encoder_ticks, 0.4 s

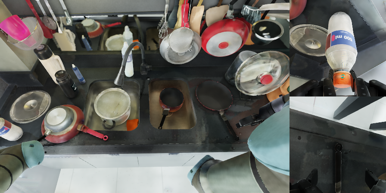R joints 36 -94 130 -116 -80 -67, 345 -471 254, 4 26 -96, -22 94 25, 88. L joints 107 -101 149 -183 -70 -19, 342 646 357, 52 53 -67, -71 71 0, 32. Camera 73 3 922, 55 -1 -83, -2 -100 0
2456,984,3524,728,1139,1291,88,3263,894,3743,-30,1253,1831,32

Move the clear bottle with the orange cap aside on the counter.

2456,984,3524,728,1139,1291,88,3264,929,3758,-78,1252,1831,0
